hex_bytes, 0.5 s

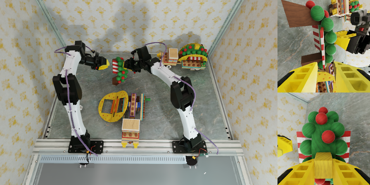R -76 791 643, -74 59 33, 66 73 18, 24. L -197 761 630, 85 51 14, 52 -84 -14, 26. Camera 954, 1 87 49, 100 -1 0

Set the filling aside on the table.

8658E657D5FD7B27F1FFF7F27F17E58027FD7FAAE3
